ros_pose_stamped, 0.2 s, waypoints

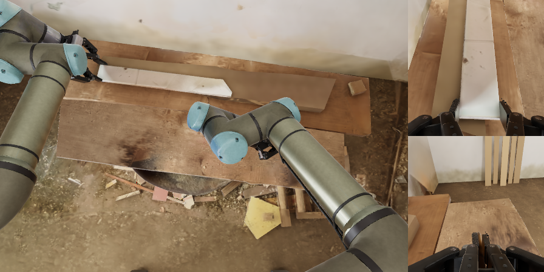R 553 -216 77, -12 -85 -52, -99 17 -5, 8. L 800 372 67, -6 -51 -86, -99 11 1, 55. Camera 336 25 973, 26 0 -97, 0 -100 0
right_pose: {position: {x: 0.5526, y: -0.2164, z: 0.0769}, orientation: {x: 0.554, y: -0.673, z: 0.332, w: 0.361}}
right_gripper: {position: 0.0078}
left_pose: {position: {x: 0.8000, y: 0.3716, z: 0.0674}, orientation: {x: 0.642, y: -0.719, z: 0.175, w: 0.201}}
left_gripper: {position: 0.0547}

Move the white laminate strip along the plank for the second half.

right_pose: {position: {x: 0.5484, y: -0.2132, z: 0.0707}, orientation: {x: 0.565, y: -0.654, z: 0.343, w: 0.368}}
right_gripper: {position: 0.0000}
left_pose: {position: {x: 0.8000, y: 0.3716, z: 0.0675}, orientation: {x: 0.642, y: -0.719, z: 0.175, w: 0.201}}
left_gripper: {position: 0.0137}
